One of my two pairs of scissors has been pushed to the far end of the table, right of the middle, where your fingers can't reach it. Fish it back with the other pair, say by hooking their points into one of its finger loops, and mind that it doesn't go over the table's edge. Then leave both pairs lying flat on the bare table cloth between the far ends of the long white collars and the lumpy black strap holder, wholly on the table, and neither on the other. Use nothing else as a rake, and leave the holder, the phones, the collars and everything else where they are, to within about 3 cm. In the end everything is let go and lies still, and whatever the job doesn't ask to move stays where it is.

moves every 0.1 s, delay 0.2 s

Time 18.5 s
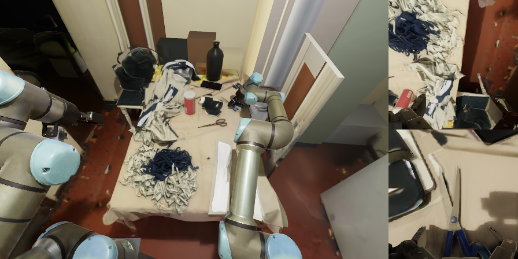C550 R575722500471591530572500569068 L407615353501587550400500501087

R499499500500500500460
R499500500500500500460
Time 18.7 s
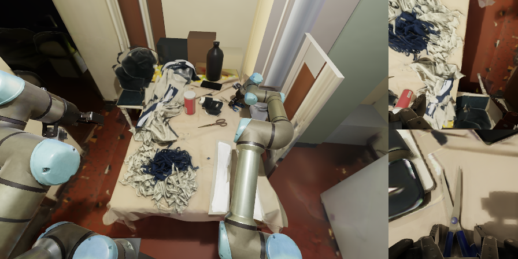C550 R575722500471591530572500569043 L407615353501587550400500501087

R499500500500500500473
R500500500500500500478
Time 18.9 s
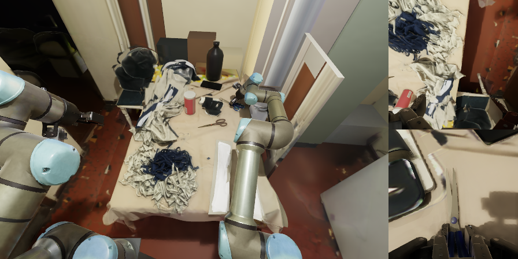C550 R575722500471591530572500569022 L407615353501587550400500501087

R500500500500500500478
R500500500500500500478
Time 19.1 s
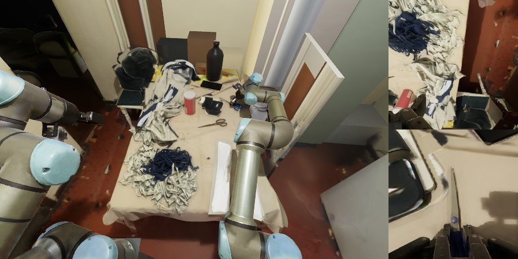C550 R575722500471591530572500569022 L407615353501587550400500501087

R501495499
R501490497
R501480489500498500490
R502473482500497500490
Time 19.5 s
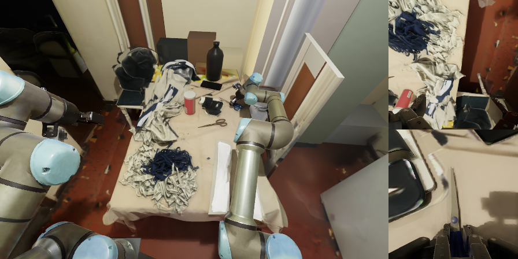C550 R575722500471591530572501569022 L407615353501587550400500501087

R500472464500492500490
R497476451501488500490
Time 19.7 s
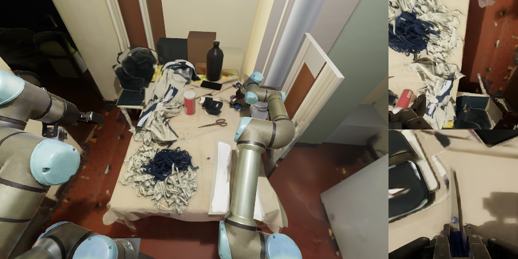C550 R575717496470591529571501571022 L407615353501587550400500501087

R493482435501481500490
R491487429501479500490
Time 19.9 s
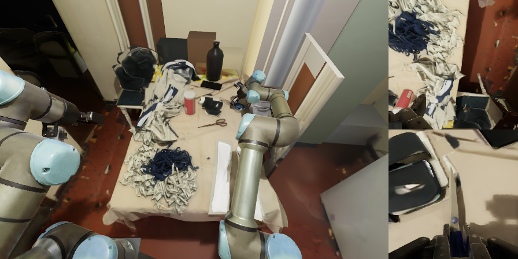C550 R574714488468591527566501575022 L407615353501587550400500501087

R487494427501475500490
R484497429501473500490
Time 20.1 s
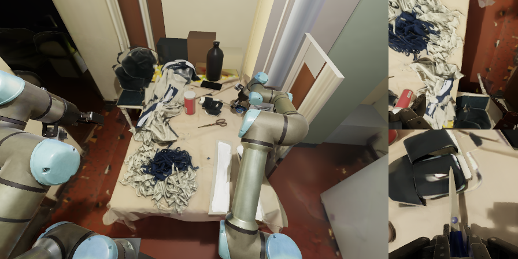C550 R572712475464591522555501584022 L407615353501587550400500501087

R480502431501470500490
R478505431500469500490
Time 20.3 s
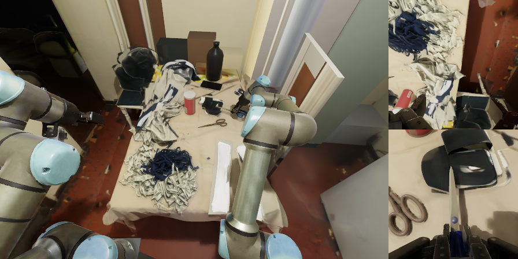C550 R568711462461591517540500592022 L407615353501587550400500501087

R478508437500470500490
R479509442500471500490
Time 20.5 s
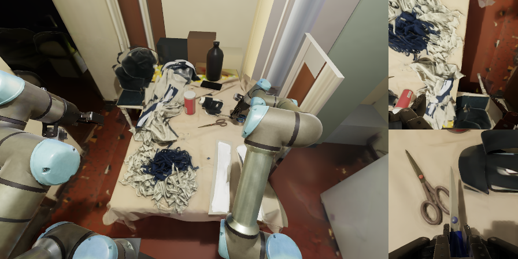C550 R563713446458591507517501599021 L407615353501587550400500501087

R484512459501480500490
R488514470501486500490
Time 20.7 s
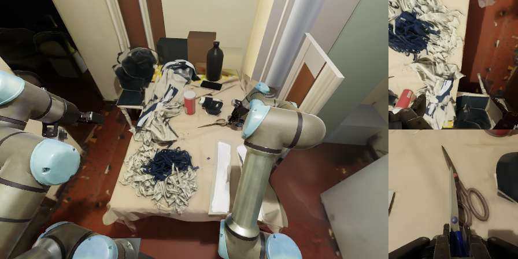C550 R560715438458591501503501600021 L407615353501587550400500501087

R494515486500494500490
R496513493
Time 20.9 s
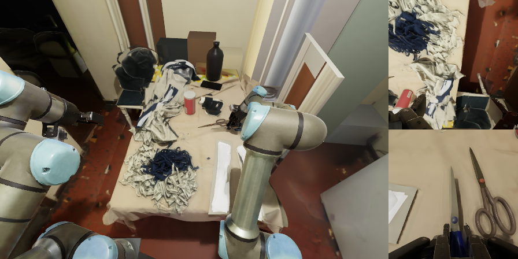C550 R557717432457590497493500600021 L407615353501587550400500501087

R499510499
R499508499
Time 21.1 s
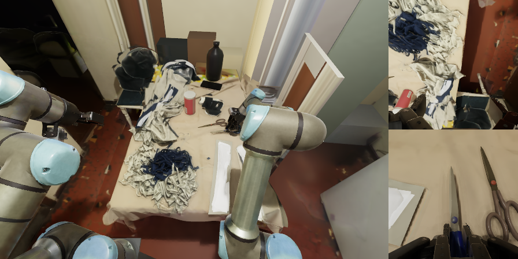C550 R556720430458590496491500600021 L407615353501587550400500501087

R500504499
R500503500
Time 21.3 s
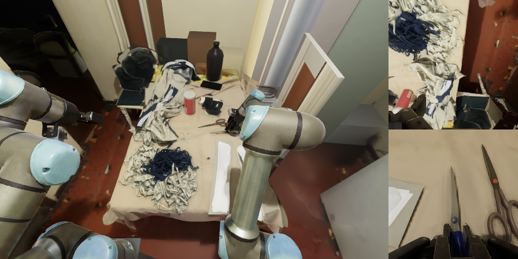C550 R556721430458590496490500600021 L407615353501587550400500501087

hold
hold
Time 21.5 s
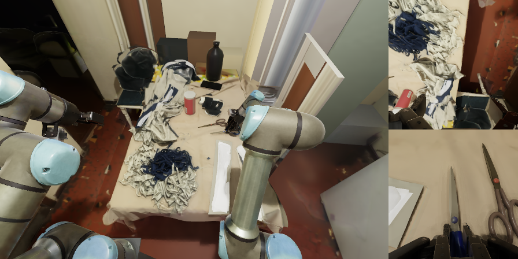C550 R556721430458590496490500600021 L407615353501587550400500501087

hold
R500500500500500500524
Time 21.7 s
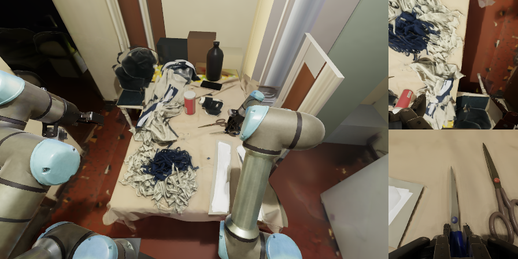C550 R556722430458590495490501600021 L407615353501587550400500501087

R500499500500500500524
R500494500500500500525
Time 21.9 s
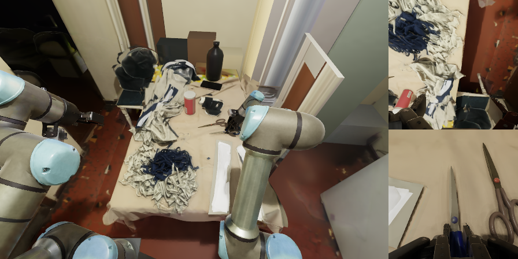C550 R556722430458590495490501600021 L407615353501587550400500501087

R500488500500500500516
R500473499501500498510
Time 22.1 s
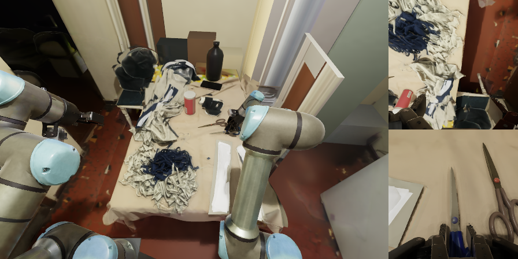C550 R556722430458590495490501600044 L407615353501587550400500501087

R500461497501500496507
R501446492501500492520
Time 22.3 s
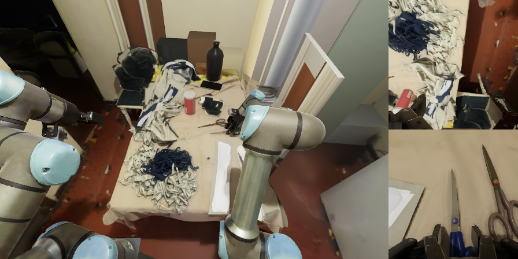C550 R556718430458591495491501600048 L407615353501587550400500501087

R502440488501500490514
R502437486502500487529
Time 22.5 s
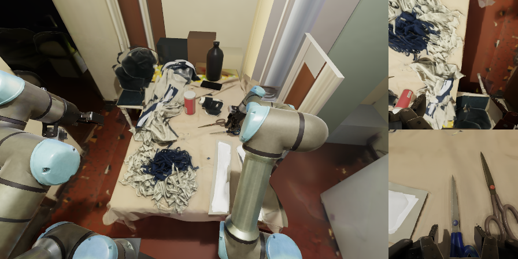C550 R556710429462592496491501600053 L407615353501587550400500501087

R502439485502500487518
R501453488502500490519
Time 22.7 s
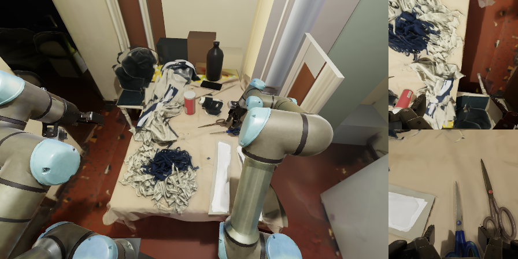C550 R556698426469595496491501600068 L407615353501587550400500501087

R501466491501500493507
R500484496501500497505
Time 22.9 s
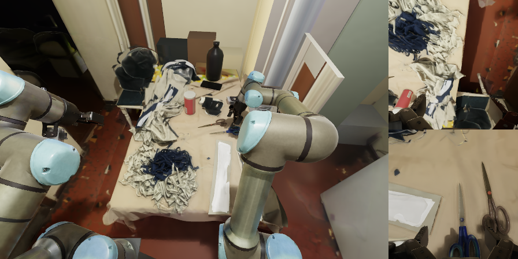C550 R556688424477597497491501600082 L407615353501587550400500501087

R500492498
hold
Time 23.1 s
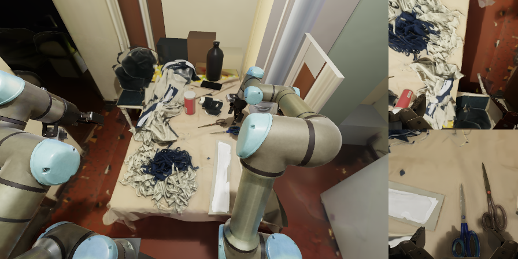C550 R556685423479598497491501600087 L407615353501587550400500501087

hold
hold
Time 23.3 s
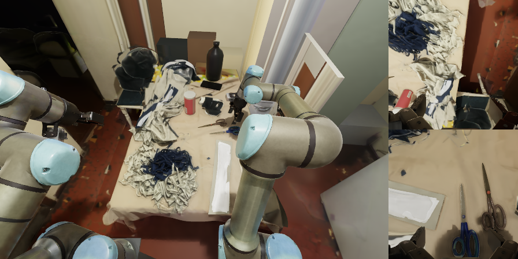C550 R556685423479598498491500600087 L407615353501587550400500501087

hold
hold
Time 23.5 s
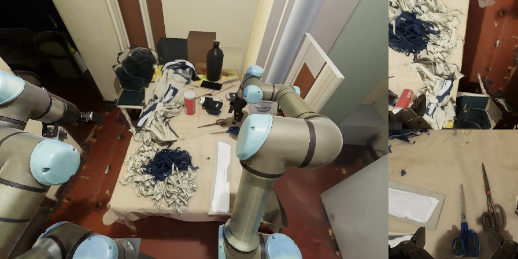C550 R557684423479598498491500600087 L407615353501587550400500501087

hold
hold
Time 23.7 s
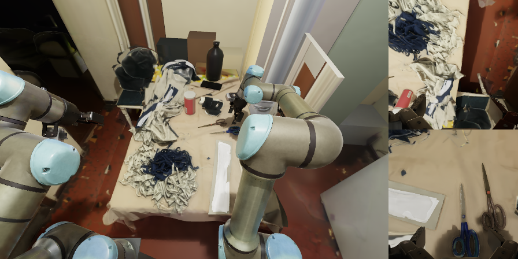C550 R557684423479598498491500600087 L407615353501587550400500501087

hold
hold
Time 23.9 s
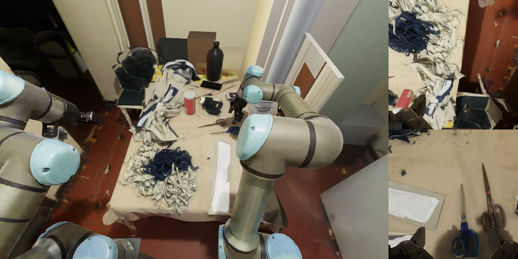C550 R557684423479598498491500600087 L407615353501587550400500501087

hold
hold
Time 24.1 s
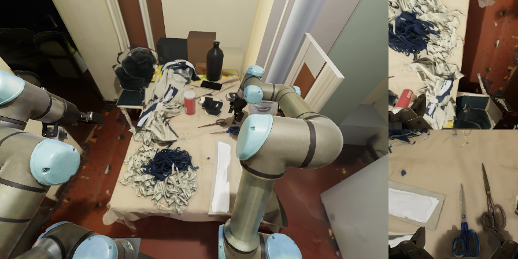C550 R557684423479598498491500600087 L407615353501587550400500501087

hold
hold
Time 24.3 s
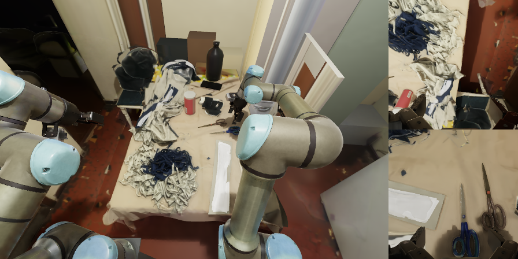C550 R557684423479598498491500600087 L407615353501587550400500501087

hold
hold
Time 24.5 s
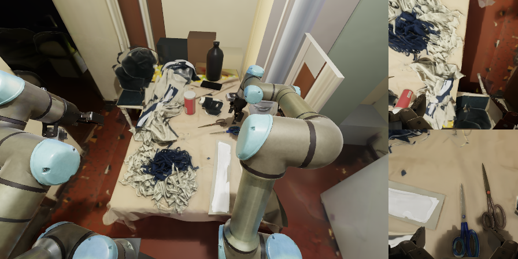C550 R557684423479598498491500600087 L407615353501587550400500501087

done
